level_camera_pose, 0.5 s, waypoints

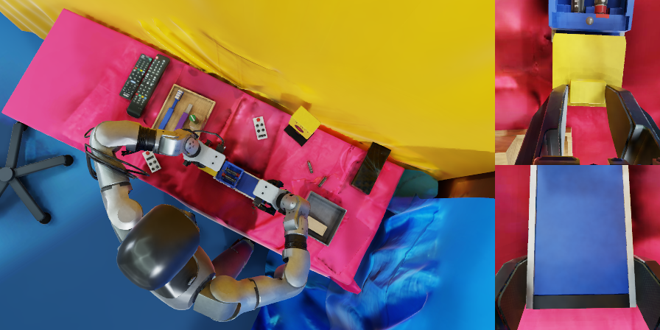R 47 1113 67, -53 80 27, 48 2 87, 66. L -124 1064 160, 25 95 -16, -46 -3 -89, 28. Camera 1131, 0 99 14, 100 0 0
R512778267447580527548502587066 L469766290525595484454497411028

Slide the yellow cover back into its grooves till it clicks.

R512778267447580527548502588026 L471767289525595484454497411000
